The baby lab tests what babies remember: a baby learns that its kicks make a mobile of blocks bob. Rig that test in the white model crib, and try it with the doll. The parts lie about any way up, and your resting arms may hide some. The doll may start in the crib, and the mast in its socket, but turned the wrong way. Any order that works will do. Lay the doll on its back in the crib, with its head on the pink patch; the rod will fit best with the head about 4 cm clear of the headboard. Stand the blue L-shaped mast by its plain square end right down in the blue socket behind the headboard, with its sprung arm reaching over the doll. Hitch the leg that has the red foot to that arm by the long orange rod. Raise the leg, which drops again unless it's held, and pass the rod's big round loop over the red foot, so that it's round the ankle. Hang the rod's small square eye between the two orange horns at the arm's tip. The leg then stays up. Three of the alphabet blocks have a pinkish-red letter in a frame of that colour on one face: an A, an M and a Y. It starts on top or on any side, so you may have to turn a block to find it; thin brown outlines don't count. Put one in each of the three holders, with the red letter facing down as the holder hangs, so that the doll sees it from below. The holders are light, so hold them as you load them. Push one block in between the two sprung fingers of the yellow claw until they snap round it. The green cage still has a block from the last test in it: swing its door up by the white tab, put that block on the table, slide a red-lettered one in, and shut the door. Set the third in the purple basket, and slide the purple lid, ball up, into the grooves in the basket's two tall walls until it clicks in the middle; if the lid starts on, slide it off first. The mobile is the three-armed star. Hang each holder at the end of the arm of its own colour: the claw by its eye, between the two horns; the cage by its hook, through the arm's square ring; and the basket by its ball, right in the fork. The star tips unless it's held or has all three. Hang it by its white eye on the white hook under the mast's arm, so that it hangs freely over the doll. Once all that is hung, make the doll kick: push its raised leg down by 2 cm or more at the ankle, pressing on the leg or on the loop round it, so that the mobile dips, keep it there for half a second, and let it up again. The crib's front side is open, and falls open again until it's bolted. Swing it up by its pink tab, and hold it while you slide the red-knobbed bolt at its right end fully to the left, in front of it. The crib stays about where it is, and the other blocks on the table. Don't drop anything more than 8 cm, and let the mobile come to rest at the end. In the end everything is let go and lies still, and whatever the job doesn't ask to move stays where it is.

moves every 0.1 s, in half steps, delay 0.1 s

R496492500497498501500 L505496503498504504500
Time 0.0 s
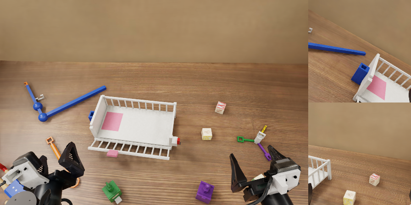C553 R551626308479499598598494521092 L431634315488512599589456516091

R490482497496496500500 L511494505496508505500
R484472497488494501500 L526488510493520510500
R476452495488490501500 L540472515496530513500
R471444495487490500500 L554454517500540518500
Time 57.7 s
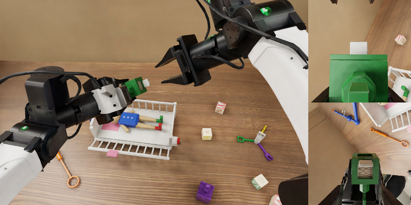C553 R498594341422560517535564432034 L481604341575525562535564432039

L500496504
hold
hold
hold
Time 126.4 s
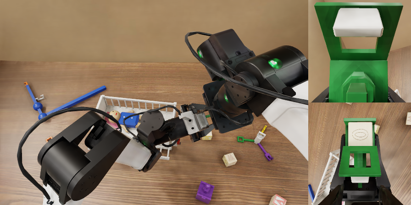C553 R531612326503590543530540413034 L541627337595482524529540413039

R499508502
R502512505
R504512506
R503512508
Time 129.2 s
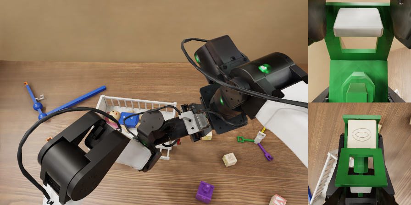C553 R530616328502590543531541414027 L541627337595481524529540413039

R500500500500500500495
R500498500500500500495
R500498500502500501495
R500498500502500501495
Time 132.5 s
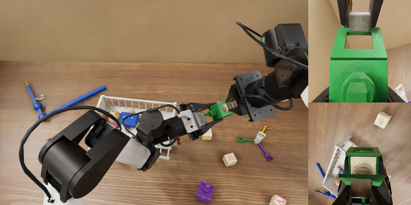C553 R542617335469588537528546416018 L540629339595483527532539414039

R514542507492498489500 L506490487503506499490
R514542507492498489500 L506492487
R514540507492498489500 L506492487
R512540508492498489500 L505492489
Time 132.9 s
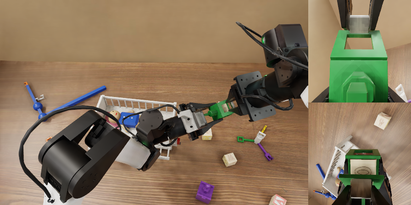C553 R542617335469588537528545415018 L540629339595483526531540414039

R512538508492498489500 L504492491
R512538508492498489500 L504492491
R512538508492498489500 L504492491
R510538507494498490500 L504494491
R510536507494498490500 L503494493
R510536507494498490500 L503494493
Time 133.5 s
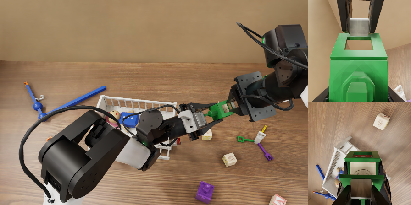C553 R542618335470588536527545415018 L540629338595483525530540413039

R509534509494498490500 L503492495
R507532508494496490500 L502492496
R506532510495496491522 L502494496
R506530510495496491522 L501494498
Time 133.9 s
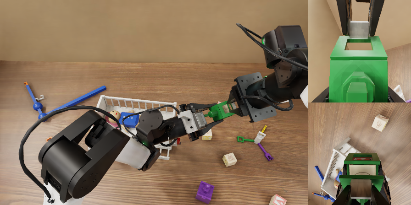C553 R543619335471589536528543414028 L541627336596481522528541413039

R504524506496498494511 L497508512497494501490
R504524506496498494500 L492508521498490499490
R504524506495500496500 L492508521497490501490
R505524504495500496500 L492508521497490501490
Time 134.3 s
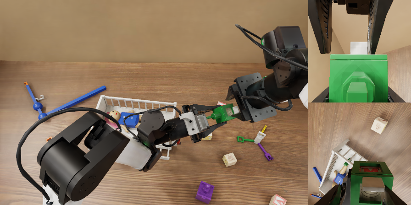C553 R543619335471589536529544415039 L541627335596482521527541413039

R505524504494500495500 L493506519498492499490
R503524504494500495500 L492506516498492499490
R503524504494500495500 L492506516498492499490
R505524504494500495500 L493508514497494501490
R509506504496502494500 L494508513
R516490503500502496500 L495506511
R518474500501502494500 L497506510
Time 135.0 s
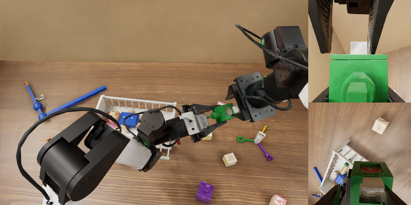C553 R544619335472589535529543415039 L541626335596481521528541413039

R519458494 L498508508
R520448487502500496500 L498512508
R520444481502500496500 L499514506
R512458488 L499514506
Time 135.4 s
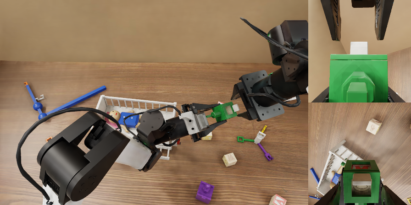C553 R547614332474591532530539413039 L541626336596480522528542414039

R506470501 L499514506
R503480504 L498510504
R503482504 L499508502
R504484502 L500508500
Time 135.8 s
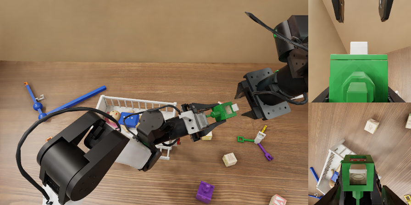C553 R547613331474591533530540413039 L541626336596481523528541413039

R503482504 L500506500
R504486502 L500506500
R502490501 L500506500
L500506500
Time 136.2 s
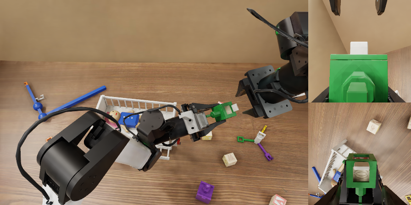C553 R547611332474590534530541414039 L541627336596481523528541413039

L500506500
L500506500
L500504500
L500504500
L500506500
L501504498
L501504498
L500504500
L501504498
L501504498
L501504498
L501504498
L500504500
L500504500
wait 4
L484504497495496502490
L468508493490492502490
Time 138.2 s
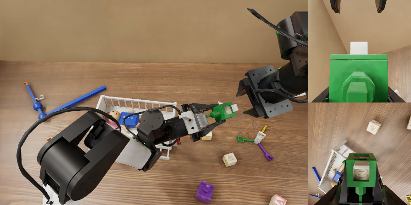C553 R547611332474590534530541414039 L541627336596482523528540413039

L445512489480484504490
L429494486475478501490
L421472488475472497490
L417466493474468494490
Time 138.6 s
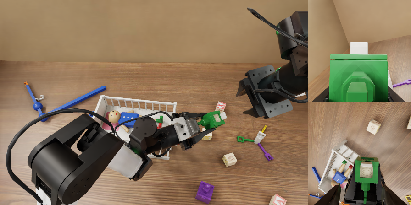C553 R547611332474590534530541414039 L531634334594492533534528410039

L414476498470464494490
L411484499468464493490
L411482499469462491490
L411484499469462491490
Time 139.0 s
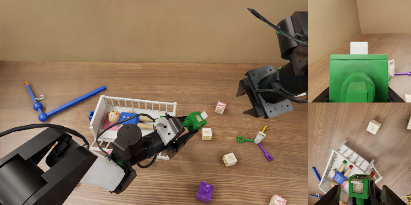C553 R547611332474590534530541414039 L517635332585502552552510415039

L414484498469460490490
L411484499470460488490
L411486499473460487490
L409486500473458487490
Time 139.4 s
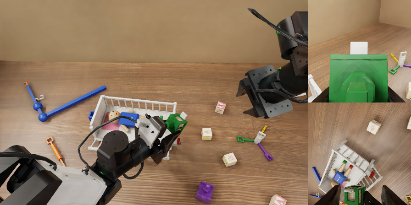C553 R547611332474590534530541414039 L505636332575511565566496425039

L411490499474458485490
L411488499475458483490
L411494499474458485490
L410496498474458485490
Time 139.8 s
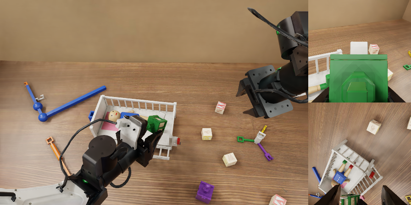C553 R547611332474590534530541414039 L492638331561522576580481442039

L411496497477456484490
L411498497477456484490
L411502497477456484490
L411504497477456484490
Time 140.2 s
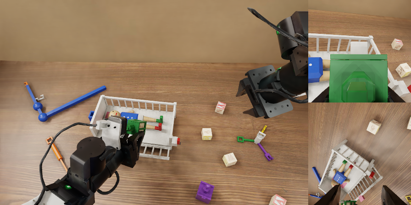C553 R547611332474590534530541414039 L476641330541536584590469469039

L413506496478454485490
L413506496481454484490
L414502498483454485490
L419498498485456486490
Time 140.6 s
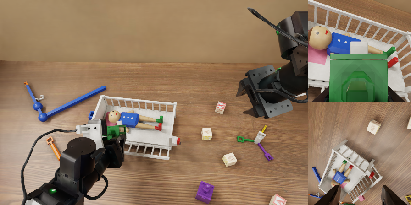C553 R547611332474590534530541414039 L464646329525548584593463494039

L444486502493468488490
L457478506499472488490
L463474507500476491490
L463476507499478493490
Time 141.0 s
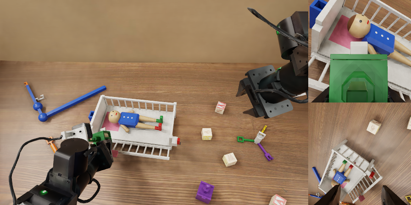C553 R547611332474590534530541414039 L454651326511558581591461515039

L469472509503482493490
L477470511505486494490
L484470510507488495490
L486470511506490496490
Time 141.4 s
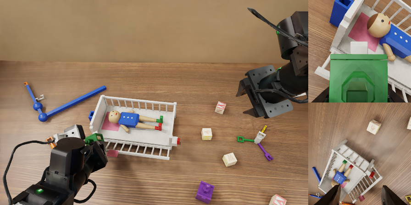C553 R547611332474590534530541414039 L450652326507561579589460522039

L484470510506490496490
L481470511506488496490
L482472509506490496490
L488468512508492497490
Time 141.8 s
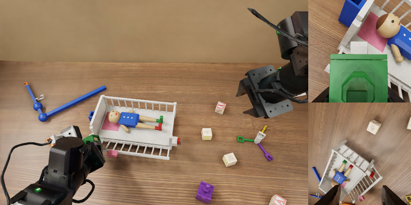C553 R547611332474590534530541414039 L448653325504563578588461528039

L494466513510496498490
L498464513512498499490
L498466513512498499490
L498466513510498498490
L498466513510498498490
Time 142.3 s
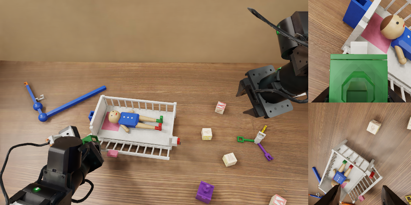C553 R547611332474590534530541414039 L447652325503563578587460529039

L499472511510498498490
L499484506506498501490
L498494504
L501496503
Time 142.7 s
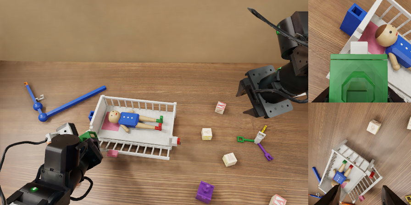C553 R547611332474590534530541414039 L447649326502560580587459529039

L504496502
L504496502
L502496501
L502498501
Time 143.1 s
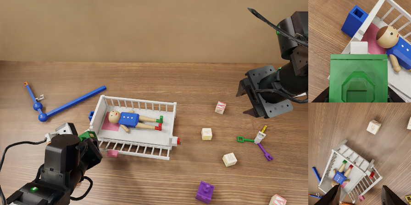C553 R547611332474590534530541414039 L447649327501560580586459529039

hold
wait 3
L483498503497492496490
L464498505494484495490
L440506500486470493490
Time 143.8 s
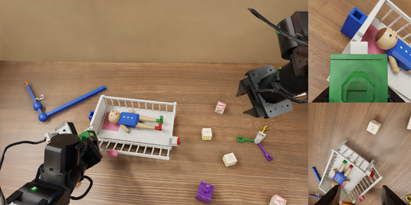C553 R547611332474590534530541414039 L445648327499560580585458532039

L427522491478464491490
L419532488474458490490
L416532486474456490490
L416530486476454490490
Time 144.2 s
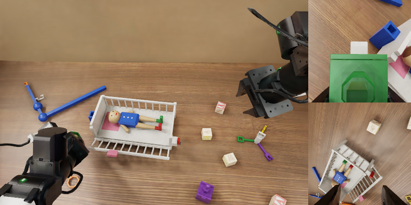C553 R547611332474590534530541414039 L430651326484570569572461557039

L414530485477454493490
L412530484477454493490
L410532483477452493490
L411530481477452493490
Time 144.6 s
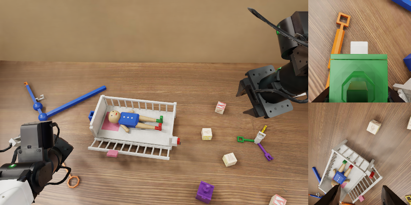C553 R547611332474590534530541414039 L416654324471578555554466577039

L412530480478452494490
L410530479478452496490
L410530479478452496490
L438524481483466498490
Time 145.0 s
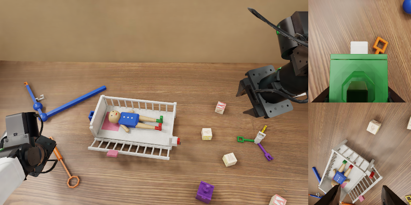C553 R547611332474590534530541414039 L403657323462584540534473590039

L438524481483466498490
L429526477481462498490
L441524480483468498490
L438526477483466498490
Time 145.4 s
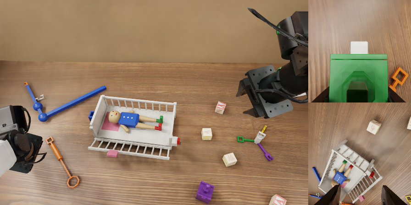C553 R547611332474590534530541414039 L393659322457586527518479596039

L432526476480462499490
L442524477485468499490
L442524474484468501490
L436524471482464500490
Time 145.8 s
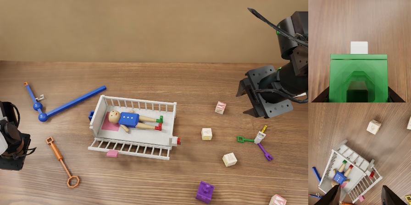C553 R547611332474590534530541414039 L383661321454588513500485599039

L427528471480462499490
L429528468479462501490
L436526467481464502490
L441524469481466502490
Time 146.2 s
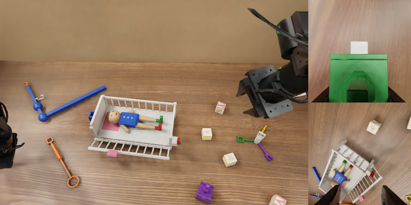C553 R547611332474590534530541414039 L372663320452588500484491598039

L462522473484476501490
L473528469487480500490
L482532464486482497490
L485534462484484497490
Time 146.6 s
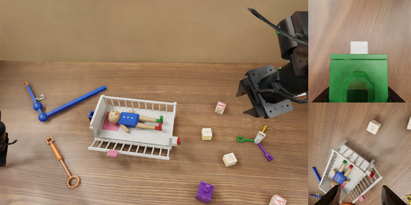C553 R547611332474590534530541414039 L367665318451587492474494596039

L492534467486488497490
L497532470487492498490
L500532469488492497490
L501532470488494497490
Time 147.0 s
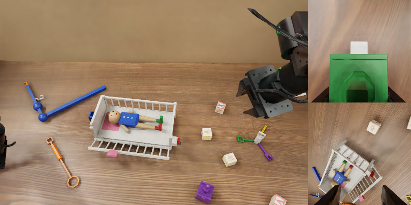C553 R547611332474590534530541414039 L366667316452587488470497595039

L500536473488494497490
L500538478490496497490
L500538478490496497490
L501534474490496497490
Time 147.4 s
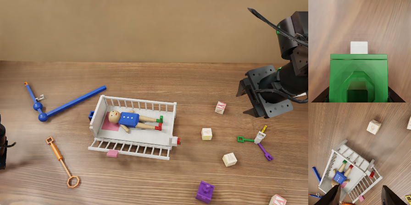C553 R547611332474590534530541414039 L365668317451587488469495595039

L505530471488496497490
L507530468489496495490
L507530468489496495490
L509530469487496494490
